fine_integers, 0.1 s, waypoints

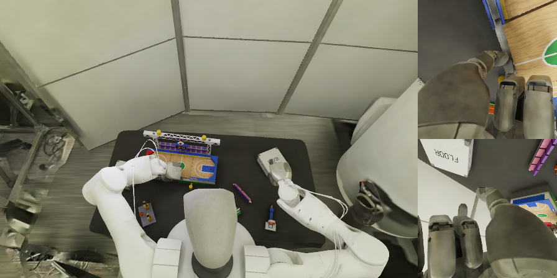R 467 -282 217, 50 -6 -86, -86 9 -51, 28, tips -50 -72 197, -46 -106 197, -28 -73 99, -8 -77 94, 10 -84 84. L 449 211 60, 21 7 -98, 35 -94 1, 0, tips -41 90 185, -42 95 185, -28 77 99, -7 79 94, 11 85 83. Camera -85 15 1320, 54 2 -84, 7 -100 2
46663,-28193,21670,-18343,20327,-5584,2774,-4967,-7195,19704,-4571,-10631,19680,-2829,-7323,9929,-821,-7703,9417,1020,-8450,8411,44898,21089,5974,-30407,-5458,-3387,0,-4085,8963,18541,-4222,9485,18458,-2817,7665,9912,-737,7902,9405,1115,8542,8342

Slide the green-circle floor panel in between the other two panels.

46752,-28158,21672,-18340,20369,-5496,2899,-4970,-7219,19696,-4551,-10581,19661,-2829,-7323,9929,-826,-7711,9409,1019,-8450,8411,45171,21013,6064,-30412,-5458,-3380,0,-4097,8947,18564,-4219,9476,18452,-2820,7671,9905,-746,7917,9387,1115,8542,8342
